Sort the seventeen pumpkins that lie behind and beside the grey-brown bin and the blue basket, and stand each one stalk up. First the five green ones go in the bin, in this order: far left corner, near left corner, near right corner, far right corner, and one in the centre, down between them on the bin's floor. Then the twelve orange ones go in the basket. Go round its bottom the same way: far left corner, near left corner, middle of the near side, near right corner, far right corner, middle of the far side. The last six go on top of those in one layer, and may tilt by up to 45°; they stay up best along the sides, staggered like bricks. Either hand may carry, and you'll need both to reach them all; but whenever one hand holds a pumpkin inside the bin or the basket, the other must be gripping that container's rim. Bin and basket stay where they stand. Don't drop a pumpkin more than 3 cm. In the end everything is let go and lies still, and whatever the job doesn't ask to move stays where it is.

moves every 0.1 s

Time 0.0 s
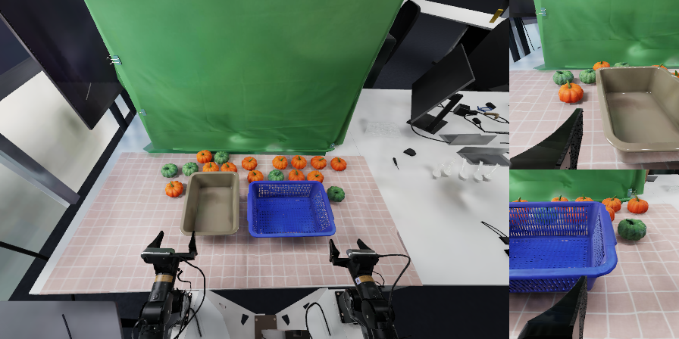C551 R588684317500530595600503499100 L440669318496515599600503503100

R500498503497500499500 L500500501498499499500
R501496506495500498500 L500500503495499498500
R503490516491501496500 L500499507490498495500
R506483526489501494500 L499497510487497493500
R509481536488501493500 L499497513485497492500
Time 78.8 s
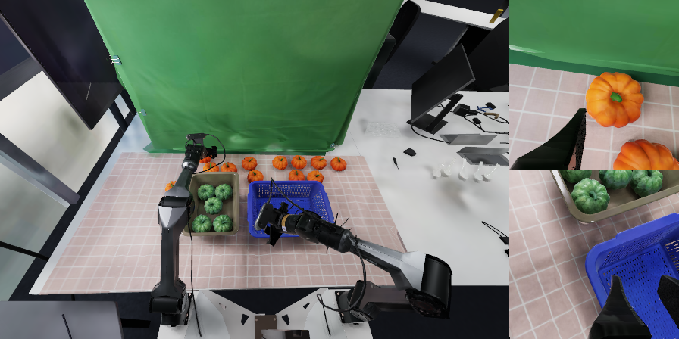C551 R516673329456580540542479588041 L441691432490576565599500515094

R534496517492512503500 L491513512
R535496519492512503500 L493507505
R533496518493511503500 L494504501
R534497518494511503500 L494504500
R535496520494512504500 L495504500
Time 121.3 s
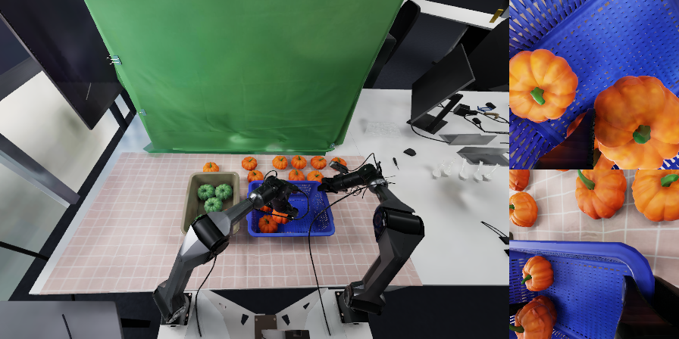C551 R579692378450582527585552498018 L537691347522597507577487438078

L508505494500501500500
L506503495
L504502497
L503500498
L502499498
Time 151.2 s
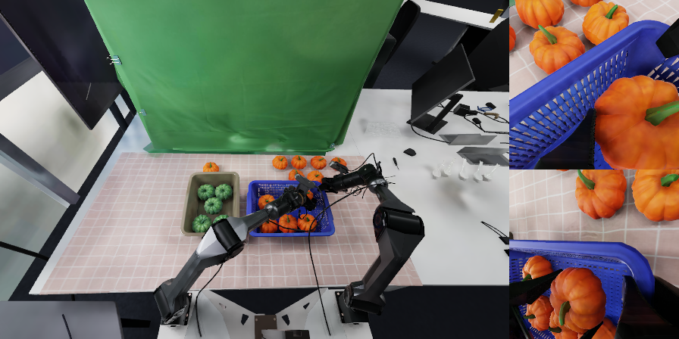C551 R579692378450582527585552498018 L563692368543573553579498438077

L509517500
L505527498498502501500
L502531498
L502529498499501500500
L501522499
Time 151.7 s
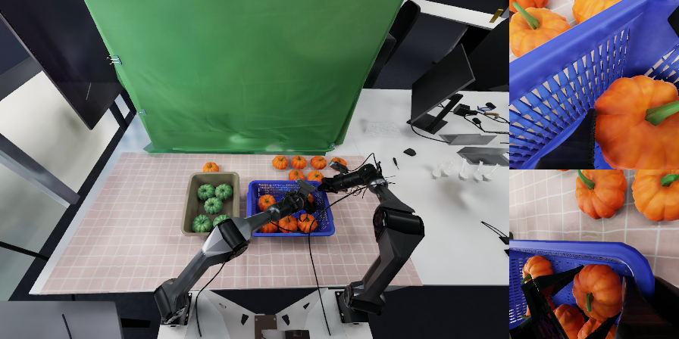C551 R579692378450582527585552498018 L565701368545574550577496437077

L500516499499499500500
L499510500499499501514
L498506500500499501510
L498503500500500501505
L499502500
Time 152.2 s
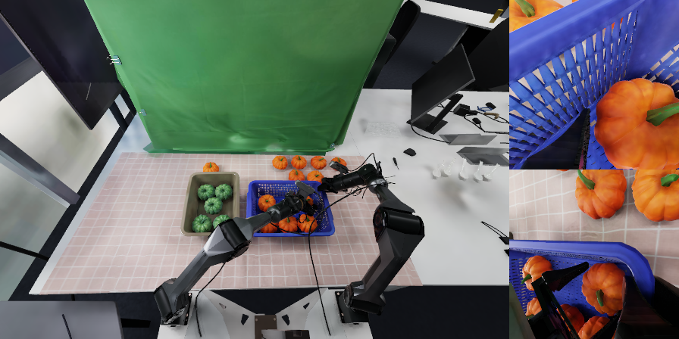C551 R579692378450582527585552498018 L565704368544574550578496437087

L499502499
L499502500
L497494499
L496486498
L489470498501499501500
L482455499501498502500
L467448505500495503509
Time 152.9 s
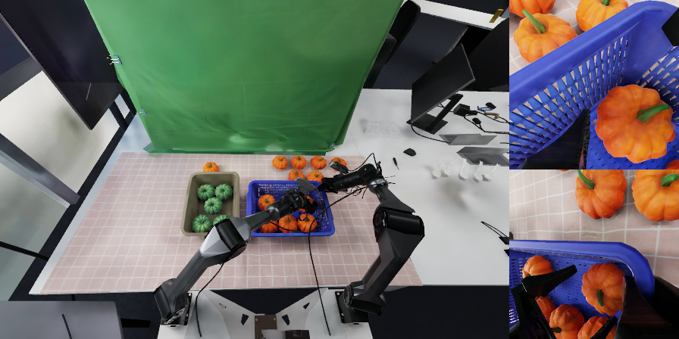C551 R579692378450582527585552498018 L563695368544574551578497438089

L455449510498494504509
L450464514496493505506
L450477516496493505500
L453486514495494505500
L466493509496496504500
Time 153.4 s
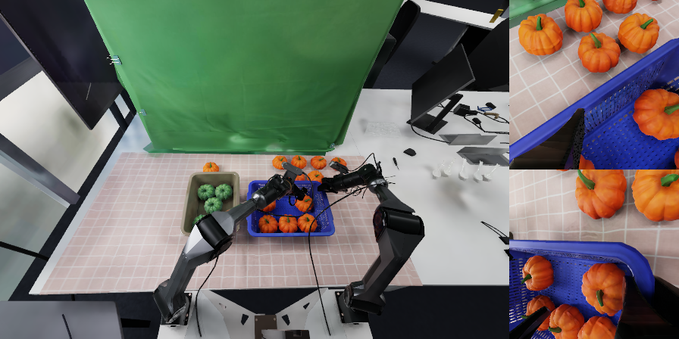C551 R579692378450582527585552498018 L546681375537577553583498445097

L467494509496496504500
L465495511496495504500
L459495513495495504500
L466496510496496503500
L465497511496496503500
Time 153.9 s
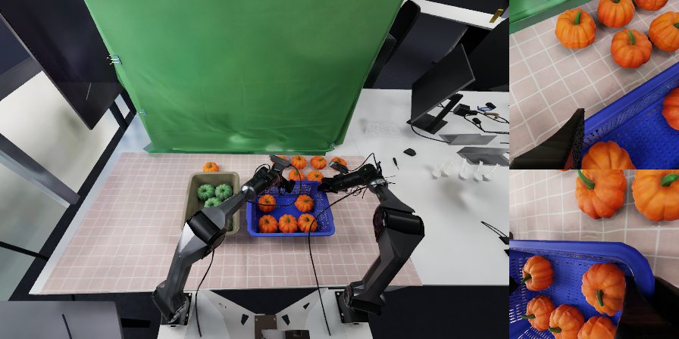C551 R579692378450582527585552498018 L534679381531580552587499450097

L463498513495495503500
L460498514495495503500
L469498510496496502500
L468496512497496501500
L465496514497495501500
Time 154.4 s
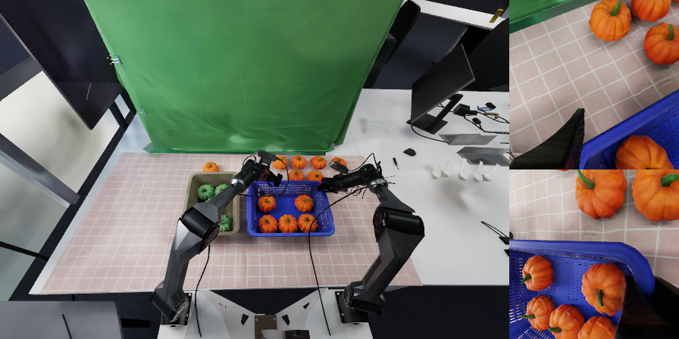C551 R579692378450582527585552498018 L522680387526583549589498455097

L461496516496495501500
L469496512497496501500
L469497512497496501500
L466500513496496502500
L463502514496496502500
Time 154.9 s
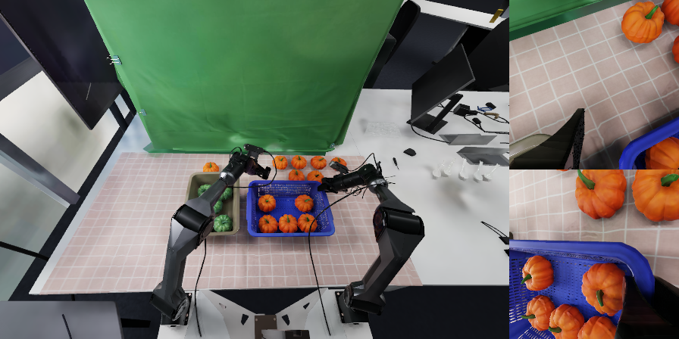C551 R579692378450582527585552498018 L507678395523584548592498461097

L470504510496496502500
L468507511495496502500
L465508513495496501500
L462508514495496501500
L470507509496497501500
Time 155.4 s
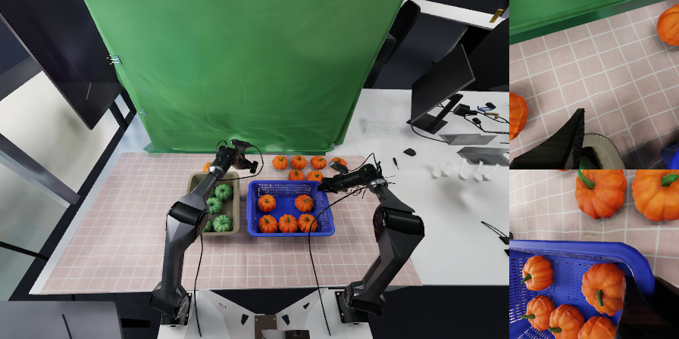C551 R579692378450582527585552498018 L493679402519586547594497467097

L469508509496496501500
L466508510495496501500
L463509512495496501500
L470508508495497501500
L469509507496497501500
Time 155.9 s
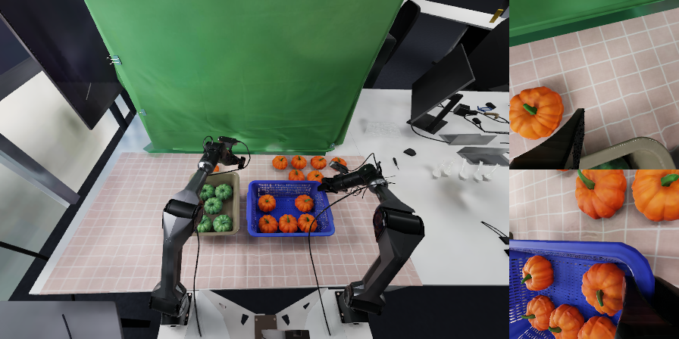C551 R579692378450582527585552498018 L479681408516588545596497473097

L466510508496497501500
L463512510495497501500
L471510506496497501500
L470512505495497501500
L471513505496497501500
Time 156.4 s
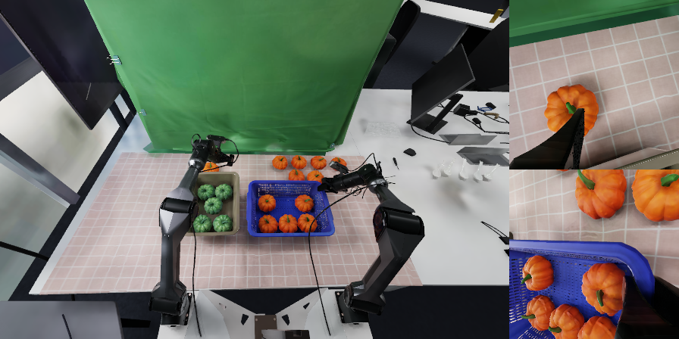C551 R579692378450582527585552498018 L467684412513589544597497477097

L473514504496498500500
L476513503496498500500
L481510502496498500500
L486510500496498500500
L489510499496499500500
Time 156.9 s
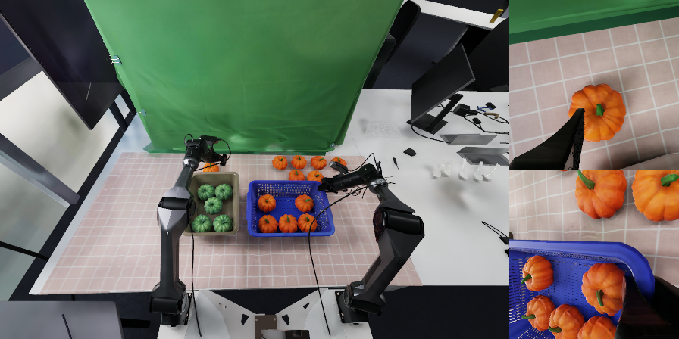C551 R579692378450582527585552498018 L458688415511590543598497480097

L491510499497499500500
L492509498497499500500
L492508498497499500500
L492508499497499500500
L492508499497499500500
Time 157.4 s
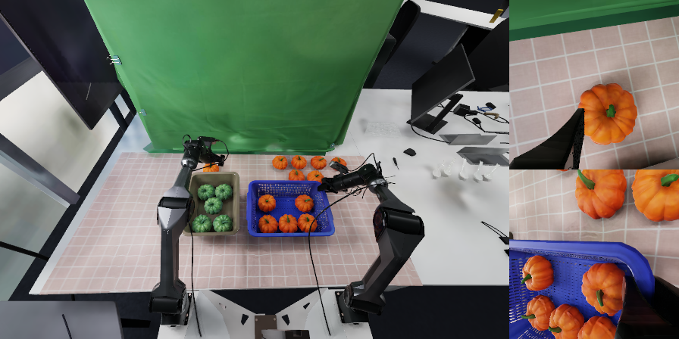C551 R579692378450582527585552498018 L455691416511590542598497482097

L494507498497500500500
L496505497
L498504496
L500503496
L500503496
L500503496
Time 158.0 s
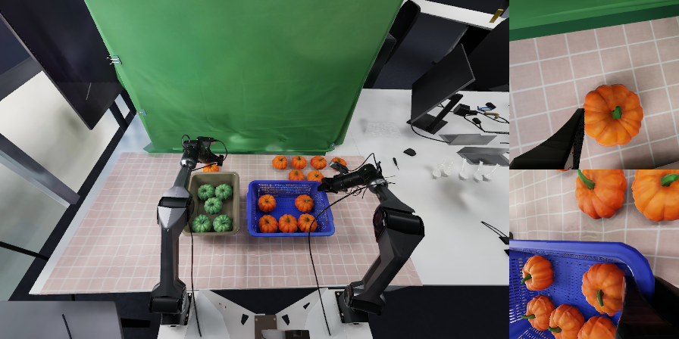C551 R579692378450582527585552498018 L454691417511590541598497481097

L500503495
L500504495
L500504495
L500504495
L500504495
L500504495
L499503496
L500502497
L499501498
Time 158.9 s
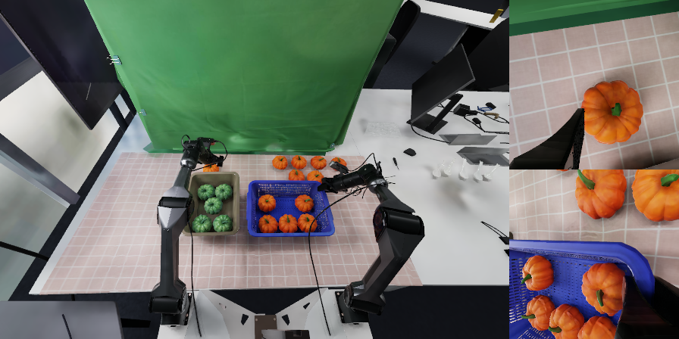C551 R579692378450582527585552498018 L454692416511591540598497481097

hold
hold
L493505501498498500500
L487509502497497501500
L487520504496496501500
L489529505495496501500
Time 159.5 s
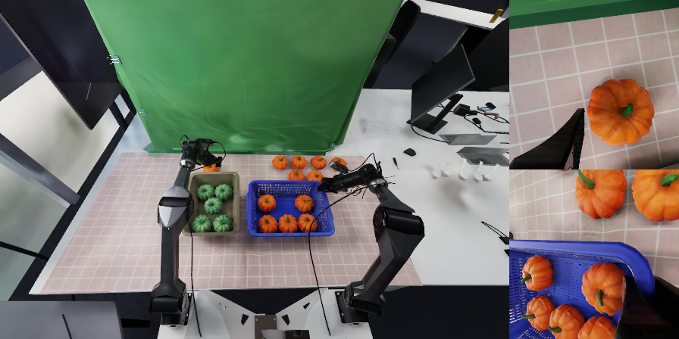C551 R579692378450582527585552498018 L452696416510592537599496483097

L494531504496497501500
L497529503497498501500
L498520503
L498515505
L499509505501499501495
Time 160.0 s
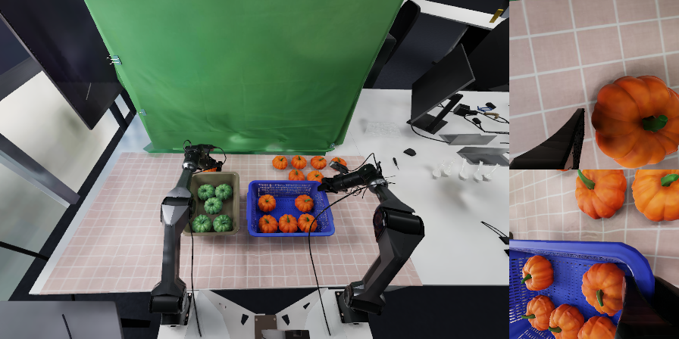C551 R579692378450582527585552498018 L451706416510594533599495485096

L499505504501499501495
L498502503501499501490
L498499504502499501490
L498499504502499501490
L499499504502499501490
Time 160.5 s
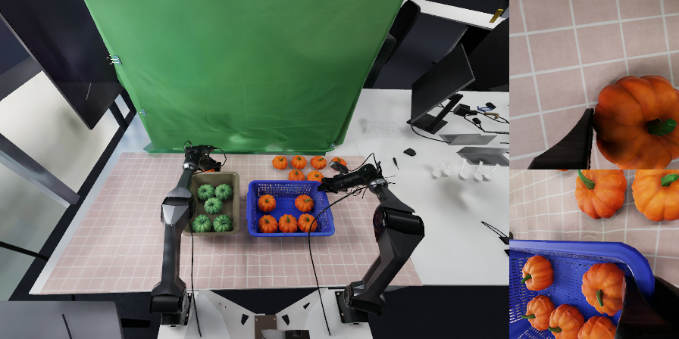C551 R579692378450582527585552498018 L451707416510594532599495485080

L498499503502499501490
L498499503502499501490
L498499503502499501490
L499499503501500501490
L499499503501500501495
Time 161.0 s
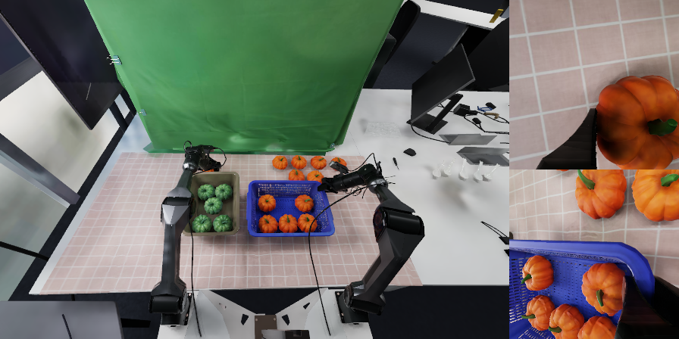C551 R579692378450582527585552498018 L451707417510594533599495485075

L499499502501500501495
L498492501502500501495
L497486501502500501505
L499472500504502502500
L501459500506503502500
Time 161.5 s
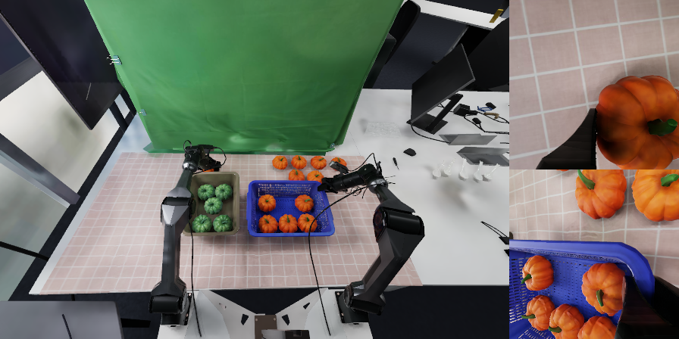C551 R579692378450582527585552498018 L451704417510594534599495485075

L513445500509505502500
L523440499510506502500
L532449495508507502500
L538459492506507502500
L539467491505507502500
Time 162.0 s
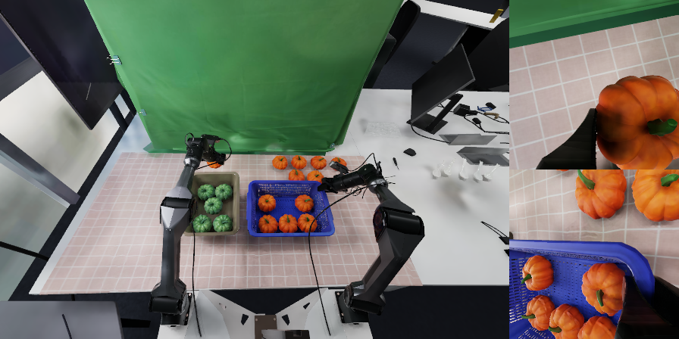C551 R579692378450582527585552498018 L461687415512590541597498476075

L539474488504506502500
L539478486503505502500
L539481484502505502500
L539484482502505502500
L539486480501505502500
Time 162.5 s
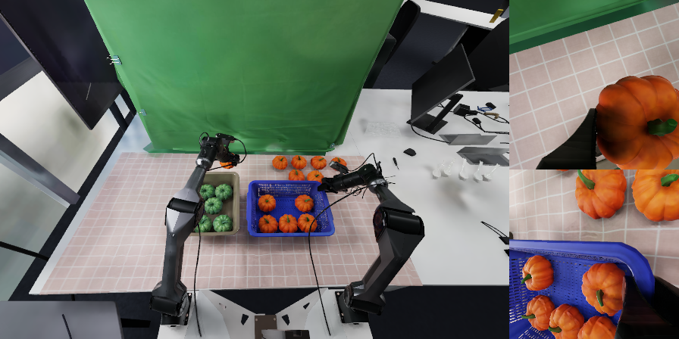C551 R579692378450582527585552498018 L478681409514590541594500467075

L538487479501505502500
L538488479501505501500
L537489477501505502500
L537490477501505502500
L524491485501503501500
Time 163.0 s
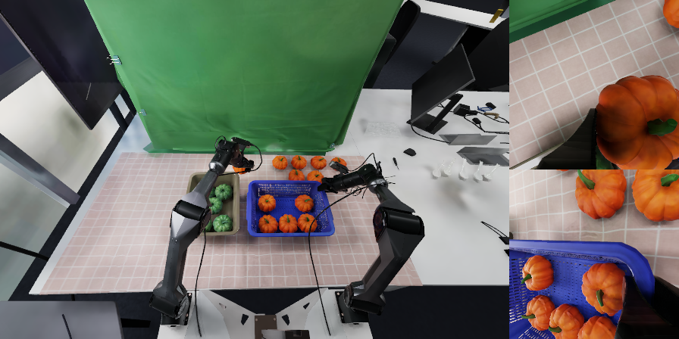C551 R579692378450582527585552498018 L494679400516591539591502459075

L524491484501503501500
L526492480501504501500
L530491476501504501500
L524491483501504501500
L525491483502504501500
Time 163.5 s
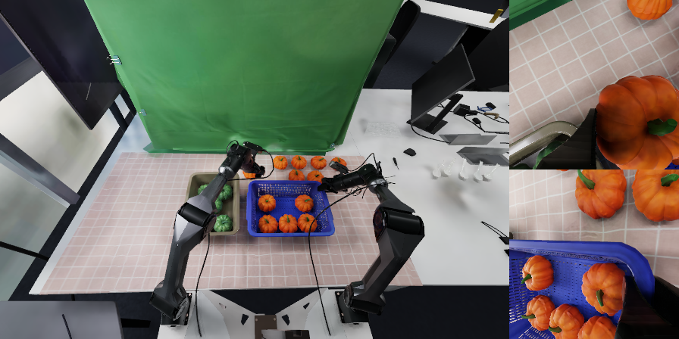C551 R579692378450582527585552498018 L505678392517591536588502453075

L527492481502504501500
L531492477501504501500
L524493483501503500500
L525495482501503500500
L527496480502504501500
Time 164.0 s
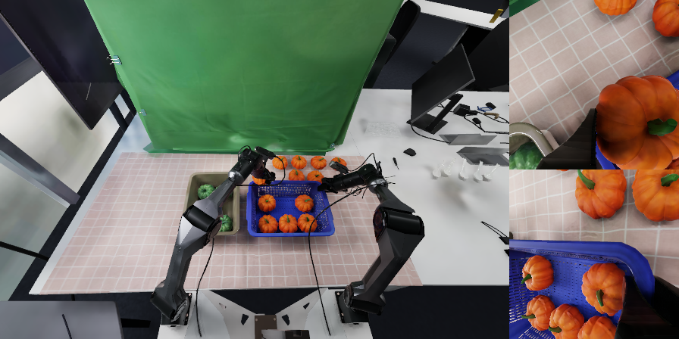C551 R579692378450582527585552498018 L516678384519592535585502448075

L531498477502504501500
L536501475502506501500
L537503477502506500500
L536505479502505500500
L534512483502505500500
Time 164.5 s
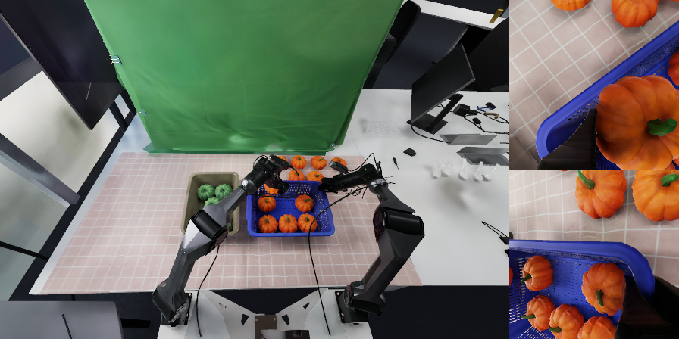C551 R579692378450582527585552498018 L530680373520592532580503441075

L530517487502504500500
L526517491502504500500
L521515493502503500500
L516511496
L513510498502501500500
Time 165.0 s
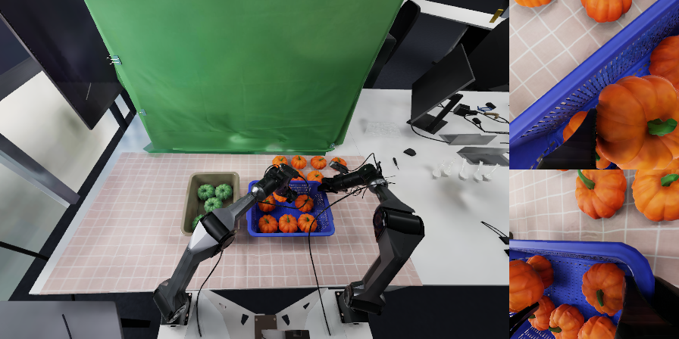C551 R579692378450582527585552498018 L538687368521593531577504437075

L510509499
L509508500502501500500
L508507500
L508507500
L508507500502501500500
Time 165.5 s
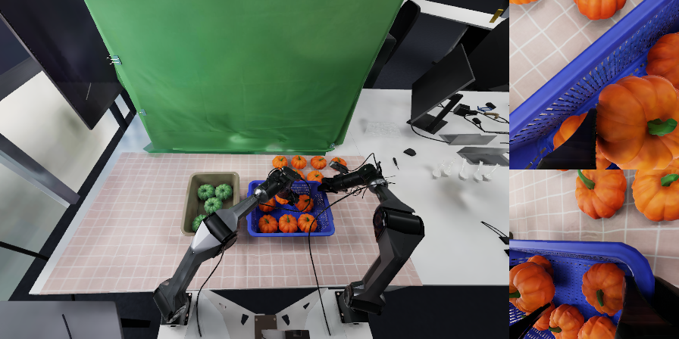C551 R579692378450582527585552498018 L541690367521593531577504436075

L508508500
L506506501
L504503502
L503501502
L503500502
L503500502
L503500502
L503500502
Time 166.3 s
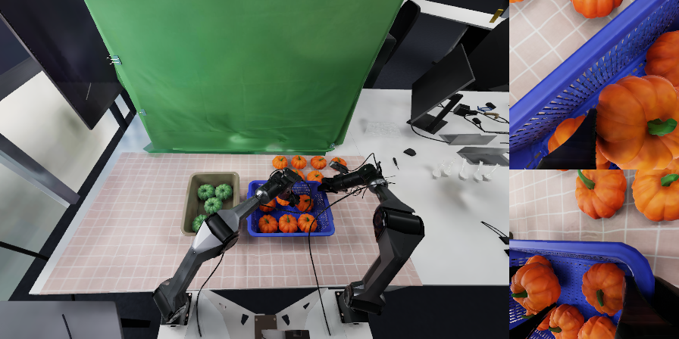C551 R579692378450582527585552498018 L542692367521593531576504435075

L503500502
L503500501
hold
hold
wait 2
L504504499500502501500
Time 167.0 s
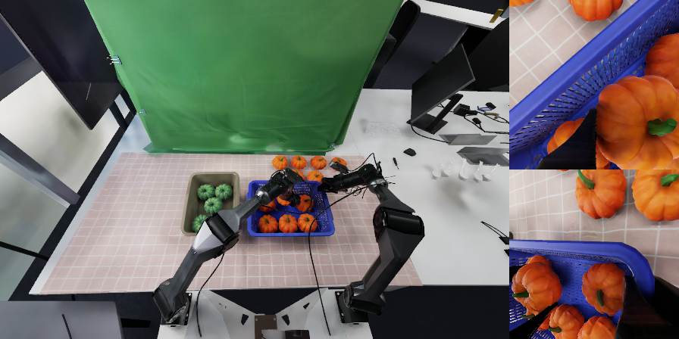C551 R579692378450582527585552498018 L542692367521592532576505435075

L508509497499503502500
L508518498499504502500
L504525499499503502500
L501525500
L500524501
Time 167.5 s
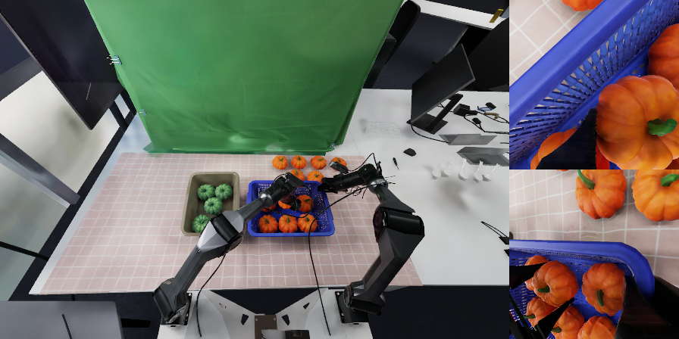C551 R579692378450582527585552498018 L544700367520593530574505433075

L500518501
L499513501
L499506501500501500514
L499503501500501500511
L498501501500500500505
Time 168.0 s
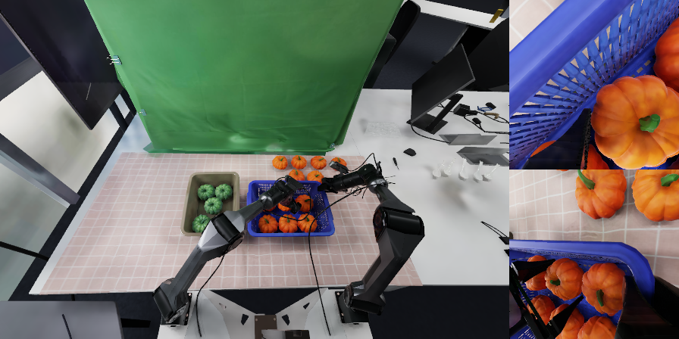C551 R579692378450582527585552498018 L545705367521593530574505433086

L498501501
L498501501
L498500501
L498492500501502501500
L498484500503504502500
R500500500500500500524 L495471495506507503500
R500500500500500500524 L492458490508510504500
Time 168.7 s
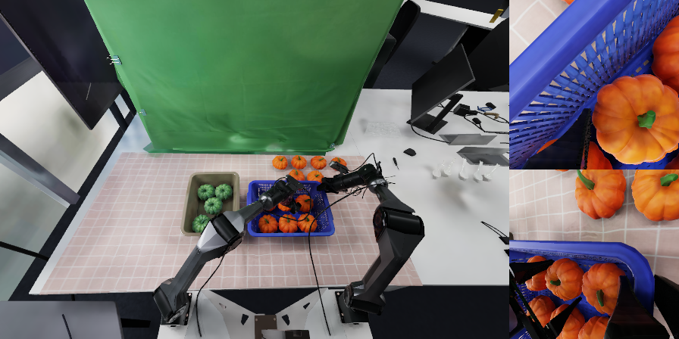C551 R579692378450582527585553497033 L544701366520592533571509430086

R500500500500500500514 L492460490507509504500
L487464484508511506495
L481469478508513509495
L482475479507512509490
R503494498 L482476476508513508490
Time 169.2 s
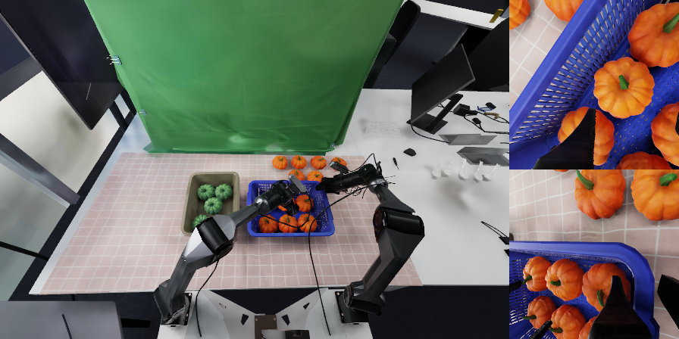C551 R579692378450582527585553497041 L539689359518590539558523421075

R507488496 L479477473509514509490
R508487496 L482482477508512508490
R514478493501499499500 L482482477508512507490
R519469490502499498500 L479483474508513508490
R518470490502499498500 L481485476507512507490
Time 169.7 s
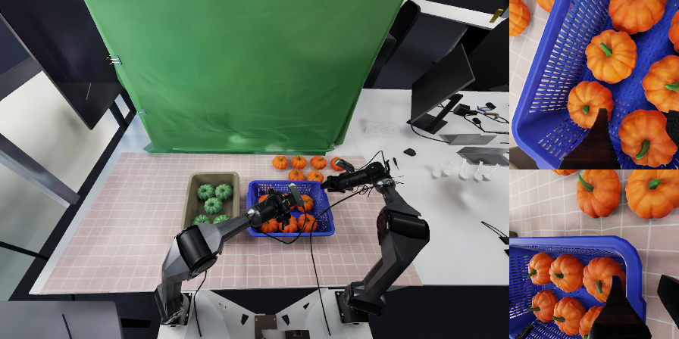C551 R584685376450582528585552497041 L531683348514588545539536416056

R518470495504499496500 L480484475508513507490
R517471499505499494500 L477484472509514508490
R514476500505499494500 L480486476508513507491
R506483512506498493507 L479486475508513507495
R500489524507497492507 L477487473509514507500
